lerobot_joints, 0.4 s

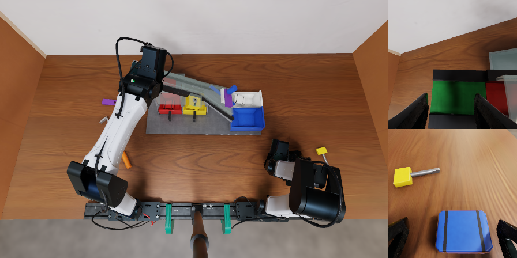R joints -14 95 16 9 59 70, 162 -439 30, -4 -88 -47, -100 7 -5, 93. L joints -18 102 99 -45 -33 8, 471 195 286, 69 36 -62, 0 -87 -50, 49. Camera 49 9 891, 32 1 -95, 0 -100 -1
{"right_j1.pos": -13.9, "right_j2.pos": 94.6, "right_j3.pos": 16.1, "right_j4.pos": 8.8, "right_j5.pos": 59.3, "right_j6.pos": 70.1, "right_grip.pos": 98, "left_j1.pos": -17.7, "left_j2.pos": 102.0, "left_j3.pos": 98.6, "left_j4.pos": -45.2, "left_j5.pos": -33.5, "left_j6.pos": 7.6, "left_grip.pos": 51}

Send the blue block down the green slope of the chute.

{"right_j1.pos": -14.4, "right_j2.pos": 96.1, "right_j3.pos": 14.0, "right_j4.pos": 11.2, "right_j5.pos": 59.0, "right_j6.pos": 68.1, "right_grip.pos": 99, "left_j1.pos": -17.7, "left_j2.pos": 102.0, "left_j3.pos": 98.6, "left_j4.pos": -45.2, "left_j5.pos": -33.5, "left_j6.pos": 7.6, "left_grip.pos": 50}
